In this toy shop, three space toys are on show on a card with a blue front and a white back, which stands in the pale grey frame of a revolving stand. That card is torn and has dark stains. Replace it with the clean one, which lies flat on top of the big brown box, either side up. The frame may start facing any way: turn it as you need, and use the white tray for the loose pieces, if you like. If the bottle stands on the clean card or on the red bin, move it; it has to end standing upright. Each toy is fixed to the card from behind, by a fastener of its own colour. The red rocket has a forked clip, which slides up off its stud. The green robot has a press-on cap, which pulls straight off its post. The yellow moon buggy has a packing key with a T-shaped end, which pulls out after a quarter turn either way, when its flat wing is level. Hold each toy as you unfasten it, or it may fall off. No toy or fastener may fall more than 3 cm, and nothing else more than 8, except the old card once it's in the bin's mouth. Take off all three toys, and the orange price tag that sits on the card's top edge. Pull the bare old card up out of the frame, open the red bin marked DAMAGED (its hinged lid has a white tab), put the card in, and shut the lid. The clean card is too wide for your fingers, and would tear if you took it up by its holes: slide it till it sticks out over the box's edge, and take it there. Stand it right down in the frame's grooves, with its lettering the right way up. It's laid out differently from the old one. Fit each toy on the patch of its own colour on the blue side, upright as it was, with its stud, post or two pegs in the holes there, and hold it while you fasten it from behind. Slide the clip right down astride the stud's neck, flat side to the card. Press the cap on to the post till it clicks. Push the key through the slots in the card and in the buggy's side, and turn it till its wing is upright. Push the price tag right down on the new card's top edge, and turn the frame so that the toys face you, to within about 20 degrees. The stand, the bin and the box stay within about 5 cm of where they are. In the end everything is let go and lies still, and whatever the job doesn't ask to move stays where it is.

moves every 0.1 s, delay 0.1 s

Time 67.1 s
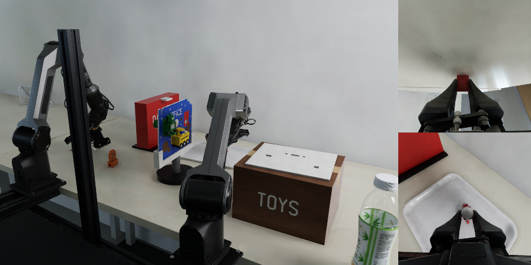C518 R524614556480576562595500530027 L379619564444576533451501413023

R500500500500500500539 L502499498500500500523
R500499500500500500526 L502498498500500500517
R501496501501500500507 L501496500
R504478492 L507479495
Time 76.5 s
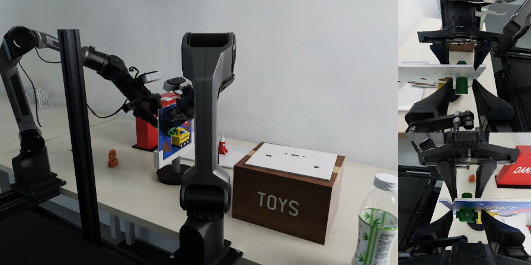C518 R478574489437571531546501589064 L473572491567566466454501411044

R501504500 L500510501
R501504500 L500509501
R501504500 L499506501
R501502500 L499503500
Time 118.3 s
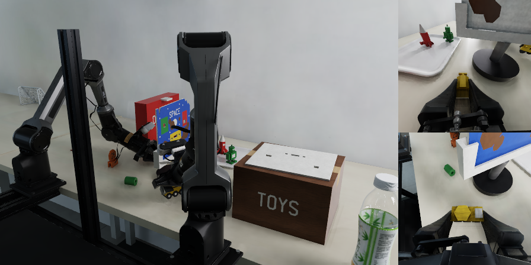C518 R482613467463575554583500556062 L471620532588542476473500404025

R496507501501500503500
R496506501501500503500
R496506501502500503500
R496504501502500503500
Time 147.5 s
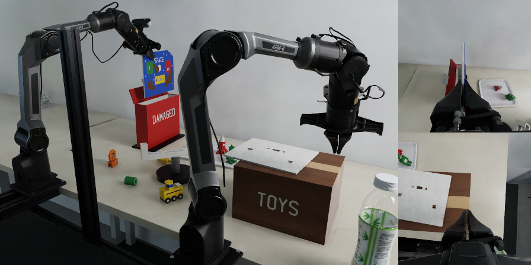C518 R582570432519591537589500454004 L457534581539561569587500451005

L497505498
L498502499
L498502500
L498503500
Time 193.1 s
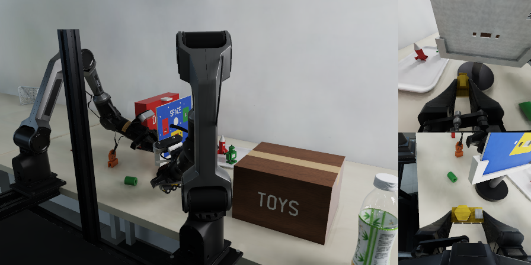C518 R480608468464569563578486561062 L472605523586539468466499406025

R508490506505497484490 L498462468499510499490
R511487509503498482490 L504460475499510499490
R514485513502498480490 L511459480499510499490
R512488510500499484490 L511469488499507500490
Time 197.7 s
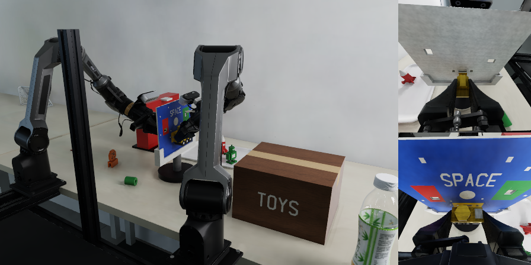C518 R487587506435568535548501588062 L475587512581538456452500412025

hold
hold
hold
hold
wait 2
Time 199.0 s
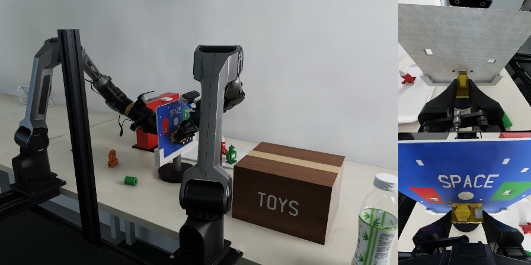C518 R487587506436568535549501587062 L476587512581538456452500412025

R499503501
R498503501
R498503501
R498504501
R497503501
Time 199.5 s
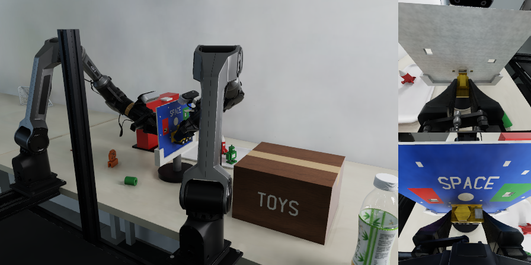C518 R487587507436568535548500588062 L476588512581538456452500412025

R497503502
R497504502
R495504503
R496504503
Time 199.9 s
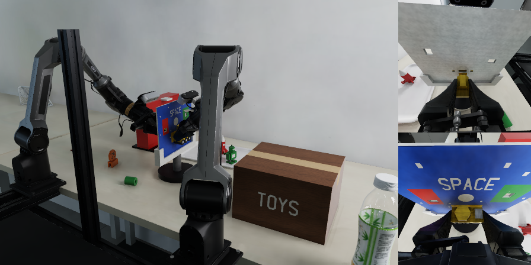C518 R487587507436568535548500588062 L476588512581538456452500412025

R496504502
R500500500500500500490
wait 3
R500502500
R500502499
R500503499
R500505499
R500504499
R500504499
R500504498
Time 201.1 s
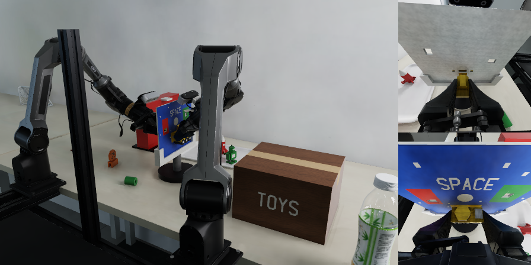C518 R487587507436568536548499588062 L476588512581538456452500412025

R500504498
R500504498
R499504498
R500503499
R500502499
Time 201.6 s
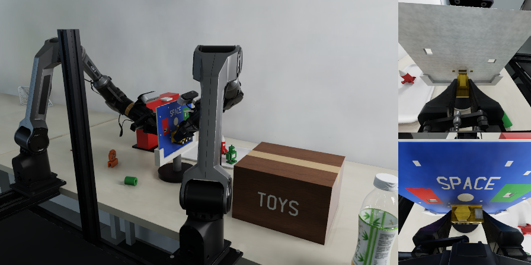C518 R487587507436568536548499588062 L476588512581538456452500412025

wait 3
R499501499
R499502499
R499502500
hold
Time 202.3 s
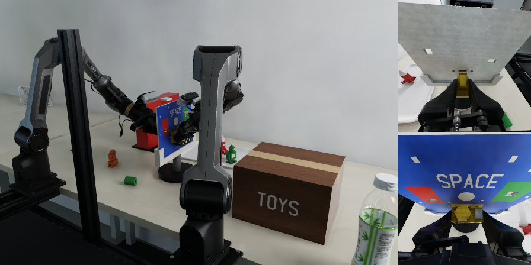C518 R486588506436568535548500588062 L476588512581538456452500412025

R499501501
R498500502
R498500502
R497500502
R496500503
R496500503
R496500503
R496500503
R496500503
R500500500
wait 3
R500499500
R501499499
R501499499
R501498500
R501498500
R501498500
R501498500
R501498500
hold
R500498501
R499499501
hold
R498499501
R498499502
R497499502
R496499502
R496499502
R497499502
R497498502
R496499502
R497499502
R497499502
R497499502
R497499502
R497499502
R497499502
R497499502
R500499501
R503499499
R503499499
R502498499
R502498499
R502499499
R502499499
R502499499
R502499499
R502499499
R502499499
hold
hold
R500499499
R500498499
hold
R500499500
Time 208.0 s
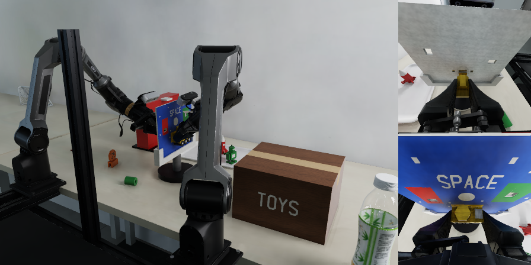C518 R486588507436568535548500588062 L476588512581538456452500412025

R499500500
hold
R499500501
R498500501
R498500502
R497500502
R497500502
R497501502
R497501503
R497501503
R497501503
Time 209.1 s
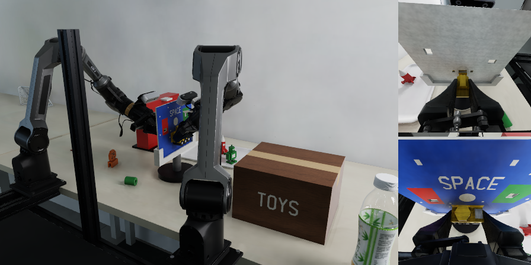C518 R486587506436568535548500588062 L476588512581538456452500412025

R498501503
R498501503
R498501503
R498501503
R499501503
R499501503
R499501502
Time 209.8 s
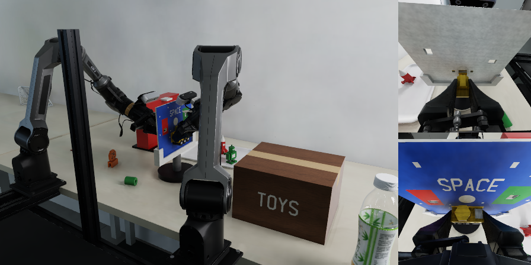C518 R485587507436568535548500588062 L476588512581538456452500412025

hold
hold
hold
R500500500
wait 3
L502500499
L504500498
L503500499
L502500500
hold
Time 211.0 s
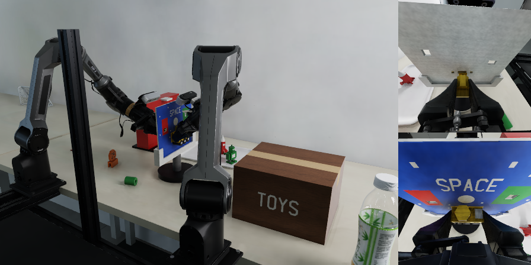C518 R485587507436568535548500587062 L476588512581538455452500412025

hold
L502500501
L503500500
L503500499
L503499499
L504499500
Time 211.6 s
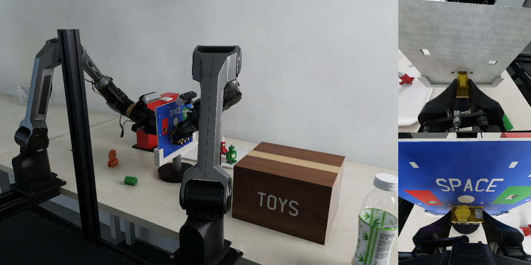C518 R485587507436568535548500587062 L477588511581539455452499412025

L504499500
L506498499
L508498497
L507498497
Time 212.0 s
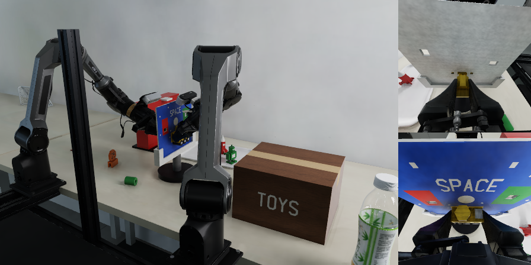C518 R485587507436568535549500587062 L477588511581539456452499412025

L500500500
L500500500
hold
hold
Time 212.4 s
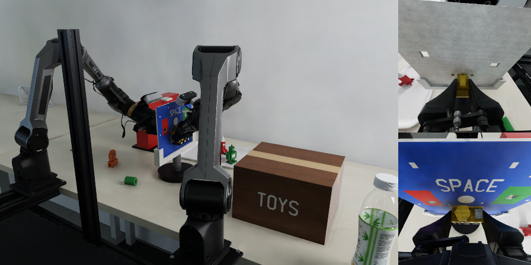C518 R485587507436568535548500587062 L478588511581538456452500412025

hold
L499499501
L500499500
L501499499
L502499499
L502499499
L503499499
L505499498
L506499497
L507499497
L506499497
L504499498
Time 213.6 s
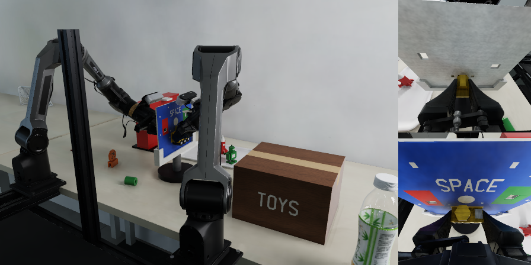C518 R485587507436568535548500587062 L479588510581539456452500412025

L503499499
L502499499
L502499499
hold
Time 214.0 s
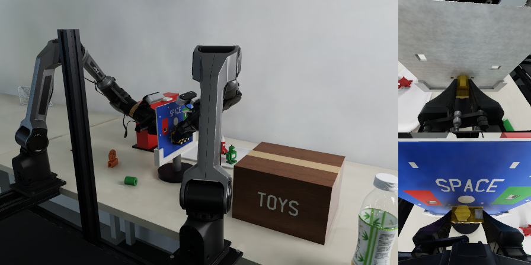C518 R485587507436568535548500587062 L480588510581539455452500412025

hold
hold
L501500501506499496507
L501499501513499493500
L500500500518499490500
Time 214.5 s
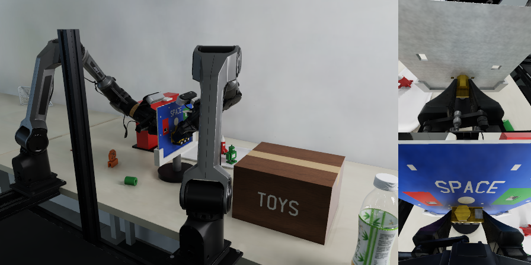C518 R486587507436568535549500587062 L480588510582538456452502412025

L500499500521499489500
L500499500522499489500
L500499500522499489500
L500499500522499489500
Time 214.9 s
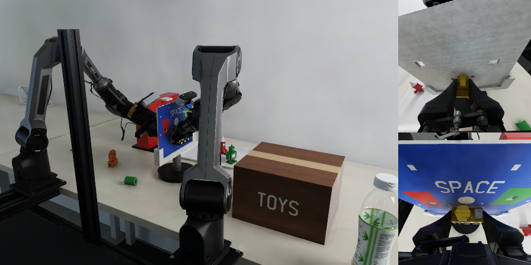C518 R486587507436568535549500587062 L480588510586536465454525415025

L500498501522499489500
L500498501522499489500
L500498501522499489500
L500498500523498489500
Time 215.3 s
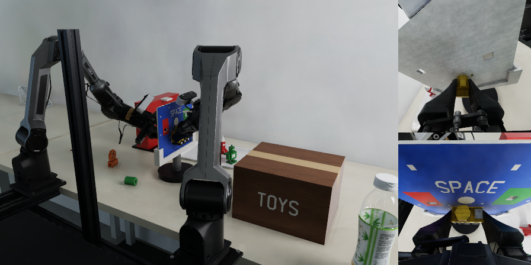C518 R486587507436568535549500587062 L480588510591533473459549423025

L500498500522498489500
L500498500522499489500
L499497499521500490500
L499497497521501491500
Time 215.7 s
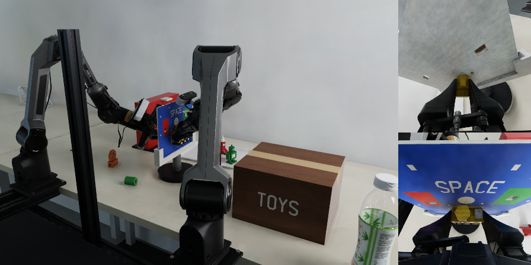C518 R486587507436568535549500587062 L481588511594528483467571437025

L499498496520501491500
L498497496520501492500
L498497496521502493500
L499497496521502494500
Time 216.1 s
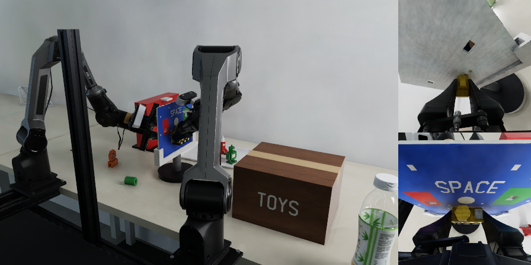C518 R486587507436568535549500587062 L481588512596524489473585455025

L499498496521503495500
L498498495522503495500
L498497495523504496500
L498498495524505497500
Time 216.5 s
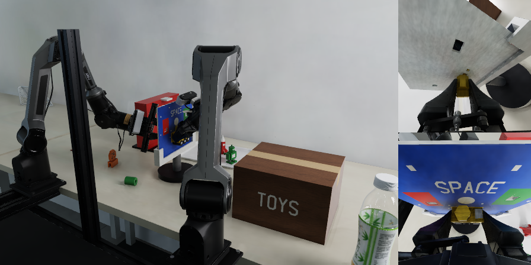C518 R486588507436568535548500587062 L481588512597522493477593473025

L498498495525506497500
L498498495526507497500
L497498495527507497500
L497498495521506498500
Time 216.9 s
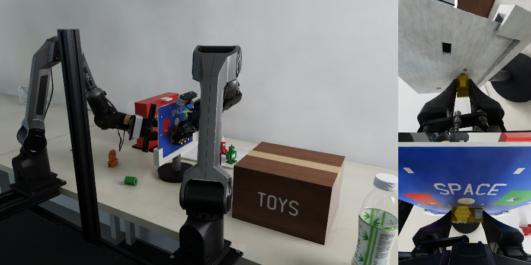C518 R486588507436568536549500587062 L482587512597521494478597493025

L497498495515505499500
L497499495511504499500
L497499495509503499500
L497499495509503499500
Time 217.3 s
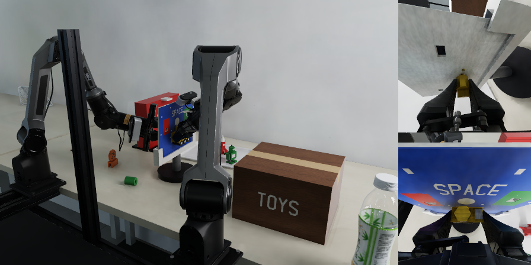C518 R486588507436568536549500587062 L482587512598521494479598501026

L497499495508503499500
L498499495507503499500
L498499496505503500500
L499499497503502500500
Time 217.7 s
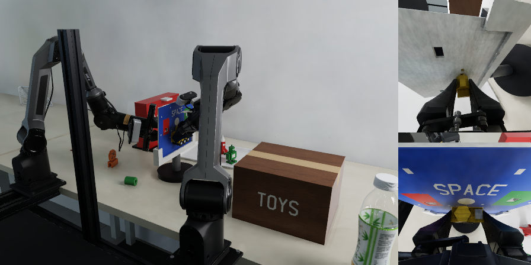C518 R486588507436568535548500587062 L481587512598521494480598506026

L499499497
L499499497
L499499498501501500507
L500499498
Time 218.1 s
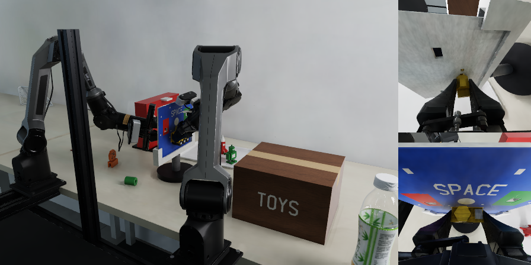C518 R485588507436568535548500588062 L481587512598521494480598508026

L500499498
hold
hold
R501500500500506500490 L500499498499506500500
R501500499500512501490 L499500497499512500500
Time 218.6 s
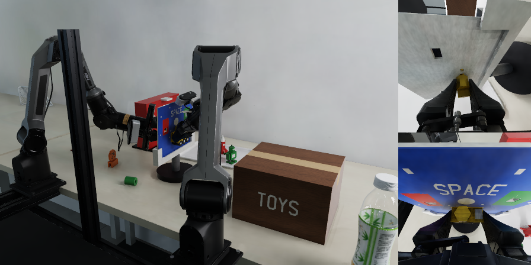C518 R485588507436568535548500588062 L481587512597521493479597510027

R501500500500512501490 L500499498499511500500
R503501502499509500490 L502499499498506499500
R504500503499505500490 L502499499497502499500
R505500503499504500490 L503499500497501499500
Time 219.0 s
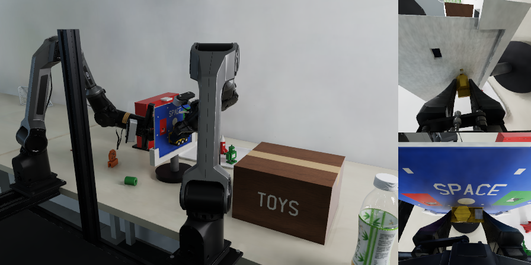C518 R484587506438568539554500584062 L480587511596523484479597513027

R505500503499504500490 L503499500497501499500
R505500503499504500490 L503499500497501499500
R505500503500504500490 L503499500497500498500
R504500503500504500490 L503499500497500499500
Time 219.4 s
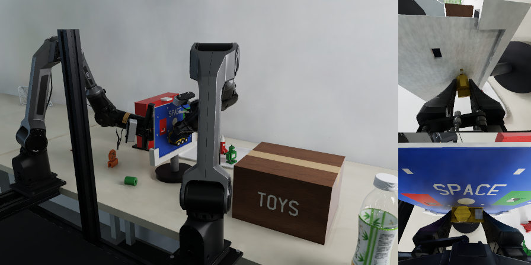C518 R484587506439568539554500584062 L480587511596522483480597513027

R504500502 L502499500
R503500502 L502499500
R502500502 L502499500
hold
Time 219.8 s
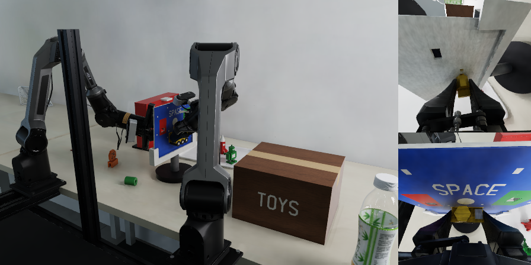C518 R484587506439568540556501583062 L480587511596522483480597513027

R501500501501500500516 L501499501498500499519
R501500501501500500516 L500500502498500499519
R501500501501500500513 L500500504498499500510
R500502498 L500499506
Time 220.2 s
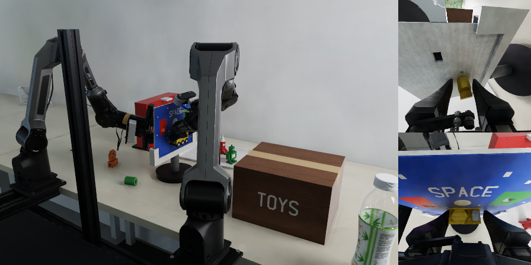C518 R485587507440568542558500581076 L480587510596521480481597513044

R510495489 L487498511499497504500
R521489481 L474496515499496508500
R527486478499499499500 L468496517500496510500
R534488480499502498500 L470502517495491511500
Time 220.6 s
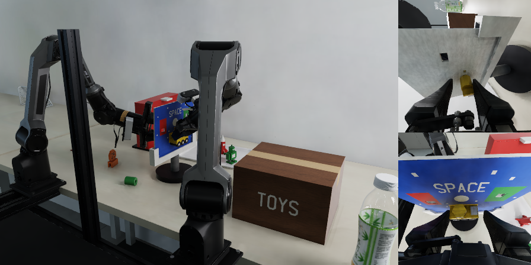C518 R487585506440567543559500581077 L478585510595522478481597514044

R538491482500505498500 L475504515491488509500
R540493483499508499500 L478505514487486508500
R527497486499505499500 L483505513490487507500
R527499489499505499500 L483505512490487506500
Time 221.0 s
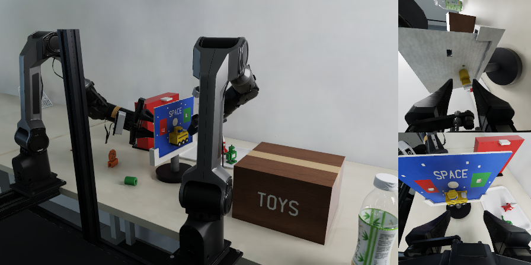C518 R502579502446567551566497575077 L470584511594528481473596506044

R532500491499506500500 L481506510489486506500
R539499492499507500500 L478506509487485507500
R529500492498505500500 L482505510489487506500
R529501496498504499500 L483505509488486506500
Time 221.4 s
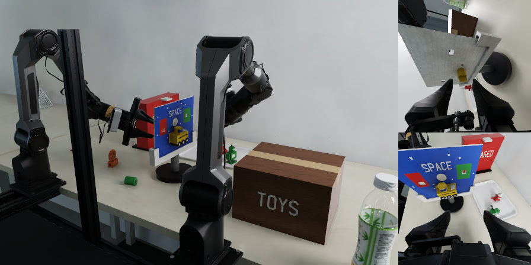C518 R513578501452567557574497567077 L466584511594530485469595494044

R533503500499504499500 L481507507488486506500
R540504502499505500500 L478508505486485506500
R529507501498503500500 L482507507489487505500
R526512505497501500500 L483508506488486505500
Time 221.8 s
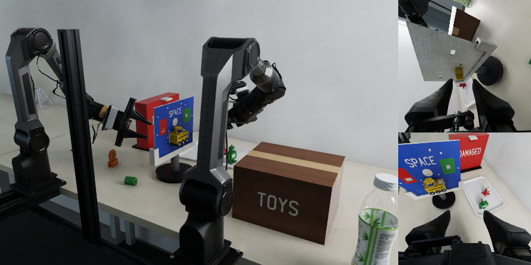C518 R525578502457567561580495560077 L461584509594532489466592481044

R527517510497500500500 L481508504487486506500
R532521514497501501500 L479510502485484506500
R524517509497500501500 L483509505489486505500
R516521513496497501500 L483510503489487506500
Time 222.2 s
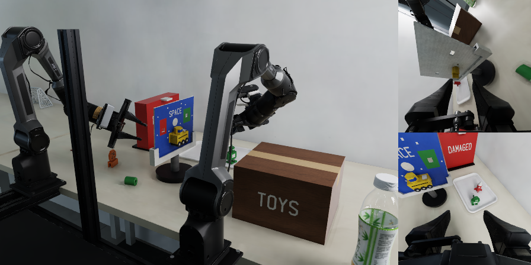C518 R535582507460567562582496557077 L457585506594534492465588468044

R511527518496495501500 L482511502487487506500
R510533523496494501500 L480513500485485506500
R505527515496495501500 L484512502488487505500
R498527516496493501500 L484513501488488506500
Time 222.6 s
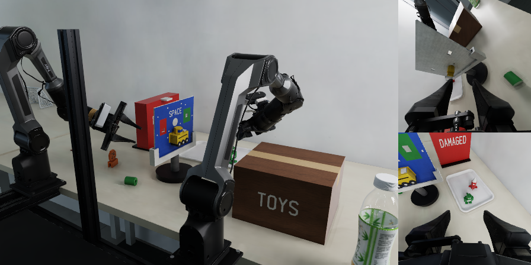C518 R541589514459568561582497558077 L453587503593537494464582456044

R492529519496492501500 L484514501487488506500
R489534524496490501500 L483516498485487507500
R490528516497492501500 L485514500488488506500
R487528515497491500500 L486515501488488507500
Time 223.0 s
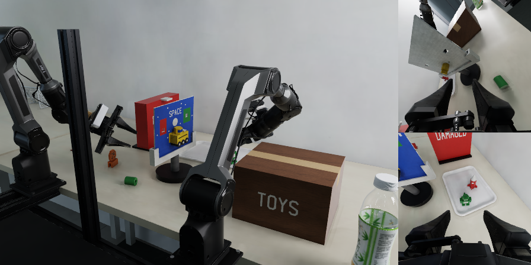C518 R541597521456569557579499562077 L450589500592540495465575444044

R483529517497490500500 L487516500487488507500
R481533521497489500500 L486518498485488508500
R482527514497490500500 L488516500488490506500
R488517504497493500500 L487519499485489508500
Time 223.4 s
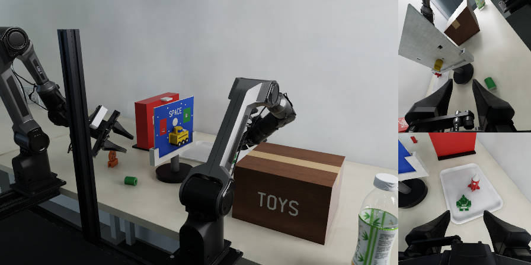C518 R537606529452570553574499567077 L447592497590544495464566433044

R493508497497496500500 L486523496482488510500
R496505496498497500500 L486529495477487513500
R497504496498497500500 L487533495476487514500
R497504495498497500500 L488534496476487515500
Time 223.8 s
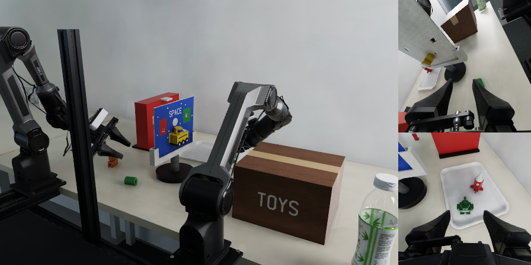C518 R535608530451570551572500569077 L445597494587549492464550421044

R497504496498497500500 L489532497477488516500
R498504497 L490525501484490513500
R499503499 L492523503486490512500
L495521505488491511500
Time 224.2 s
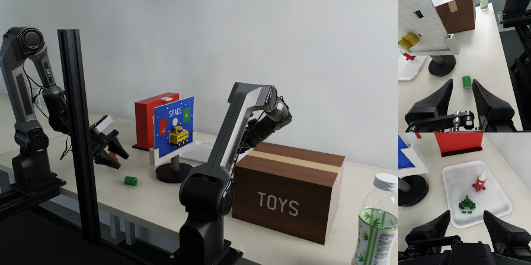C518 R535609529449571549570501571077 L443604490581557486465527410044

L496520505489491511500
L496517507491491510500
L495516508491490509500
L496516509490489509500
